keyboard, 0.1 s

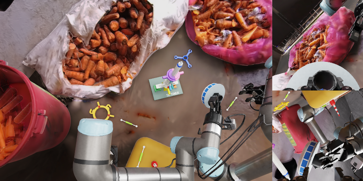R 549 945 202, -96 -18 -21, 27 -51 -82, 46. L 389 897 181, 38 41 83, 47 69 -56, 38. Camera 1265, 0 97 24, 100 0 0

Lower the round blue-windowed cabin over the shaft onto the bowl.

R> d23 s12 i2 e3 j1 x18 L> a11 r19 w17 k1 q5 l1 x38
